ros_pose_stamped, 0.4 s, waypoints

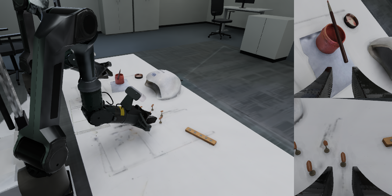R 341 -169 47, 89 8 -45, 9 -100 0, 22. L 307 193 92, 79 30 -53, 59 -60 54, 23. Camera 58 -661 458, 42 76 -50, 88 -48 0
right_pose: {position: {x: 0.3414, y: -0.1687, z: 0.0470}, orientation: {x: -0.851, y: -0.040, z: -0.523, w: 0.022}}
right_gripper: {position: 0.0224}
left_pose: {position: {x: 0.3075, y: 0.1928, z: 0.0916}, orientation: {x: 0.756, y: 0.441, z: 0.476, w: 0.082}}
left_gripper: {position: 0.0233}

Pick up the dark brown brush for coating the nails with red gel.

right_pose: {position: {x: 0.3414, y: -0.1686, z: 0.0470}, orientation: {x: -0.851, y: -0.041, z: -0.523, w: 0.022}}
right_gripper: {position: 0.0229}
left_pose: {position: {x: 0.3216, y: 0.2066, z: 0.0916}, orientation: {x: 0.678, y: 0.513, z: 0.523, w: 0.065}}
left_gripper: {position: 0.0241}
